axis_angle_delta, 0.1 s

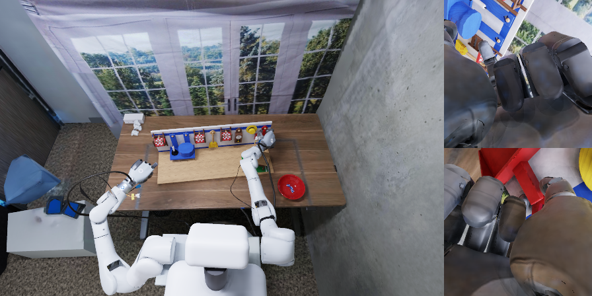R 775 -276 175, 80 10 -59, -10 99 4, 21, tips -54 -142 241, -51 -170 241, -21 -128 155, -1 -126 152, 16 -134 143. L 447 358 258, 63 11 -77, 74 -37 56, 30, tips -72 153 216, -71 191 216, -33 154 119, -11 157 116, 4 170 108. Camera -157 -15 1381, 55 0 -83, 1 -100 0

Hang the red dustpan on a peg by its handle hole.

right position: -0.2 0.0 0.0; rotation: 0.43 0.01 0.90 0.1; gripper: 3.7; thumb: -0.2 0.4 0.1; index: -0.2 -0.4 0.1; ring: 0.0 0.0 0.0
left position: 0.0 0.0 0.0; rotation: 0.95 -0.08 -0.29 0.1; gripper: 3.2; thumb: 0.0 0.0 0.0; index: 0.0 0.0 0.0; middle: 0.0 0.0 0.0
